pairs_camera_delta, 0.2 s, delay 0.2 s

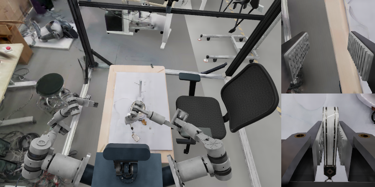R -84 231 1309, -14 33 93, 93 -29 24, 14. L -351 78 1187, 5 14 99, 98 18 -7, 47. Camera 1326, 3 -55 -83

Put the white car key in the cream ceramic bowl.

R: position x=-25 y=-121 z=-7 rotation rx=+5.4 ry=-13.8 rz=-15.8 grip=-14 | L: position x=-1 y=+2 z=+1 rotation rx=+0.0 ry=-0.1 rz=-0.2 grip=+1
